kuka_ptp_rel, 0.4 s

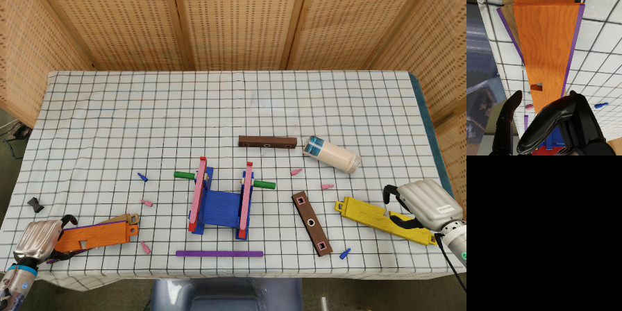R joints 20 -36 3 -102 -93 51 12, 330 -395 202, -9 49 -87, 98 20 1, 27, tips -22 99 109, -40 124 135, -40 85 90, -52 87 72, -66 87 59. L joints -3 -68 -9 -97 74 54 21, 268 416 74, 7 -48 -87, 99 14 0, 71, tips 21 85 124, 38 143 139, 33 85 81, 45 87 64, 61 89 53. Camera 204 -32 850, 37 1 -93, 1 -100 -1

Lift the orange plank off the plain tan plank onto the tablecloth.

R: GRIP(34.2)
L: PTP_REL {A1 0.13, A2 -0.67, A3 0.05, A4 1.33, A5 0.42, A6 -0.12, A7 -1.10}
L: GRIP(78.2)
